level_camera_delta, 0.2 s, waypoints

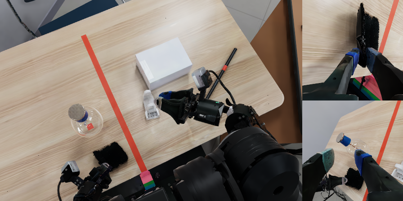R 20 640 206, -92 22 33, 38 71 59, 28. L -139 835 49, 21 75 63, 59 -61 53, 9. Camera 872, 0 95 30, 100 0 0

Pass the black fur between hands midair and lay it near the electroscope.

R500500500500500500499 L494507491501498500491
